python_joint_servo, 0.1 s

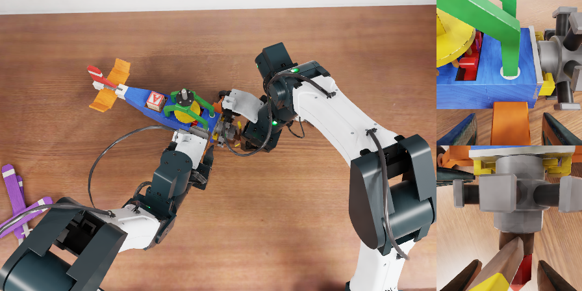R joints 20 115 86 -56 -22 -43, 349 -49 88, -6 39 -92, 90 -38 -22, 42. L joints -32 97 24 43 -8 -4, 343 58 67, 80 -34 -50, -40 -92 -1, 49. Camera 24 20 904, 36 0 -93, -3 -100 -1
right.servo_j([0.353, 2.007, 1.500, -0.972, -0.391, -0.756])
right.gripper.move(0.042)
left.servo_j([-0.566, 1.695, 0.420, 0.756, -0.139, -0.065])
left.gripper.move(0.049)

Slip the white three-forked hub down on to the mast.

right.servo_j([0.327, 1.986, 1.559, -1.058, -0.381, -0.786])
right.gripper.move(0.043)
left.servo_j([-0.583, 1.555, 0.351, 0.671, -0.153, -0.073])
left.gripper.move(0.050)
